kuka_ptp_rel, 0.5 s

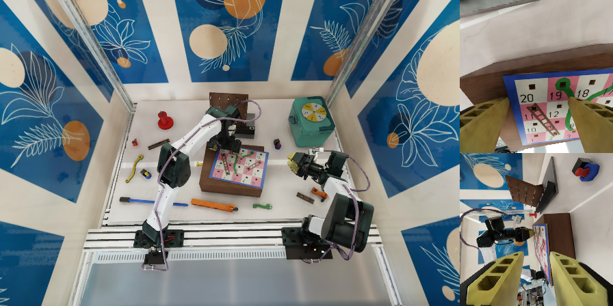R joints -22 73 25 4 -71 48, 285 -249 148, 57 78 -23, -14 -18 -97, 36. L joints -36 131 123 -79 4 -19, 362 24 112, 0 -9 -100, -27 -96 9, 85. Camera -146 7 973, 50 0 -87, -2 -100 -1

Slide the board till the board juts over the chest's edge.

R: PTP_REL {A1 0.00, A2 0.03, A3 0.00, A4 0.00, A5 0.08, A6 0.00}
R: GRIP(37.0)
L: PTP_REL {A1 -1.15, A2 3.22, A3 5.60, A4 -2.44, A5 -0.02, A6 2.24}
L: GRIP(85.7)
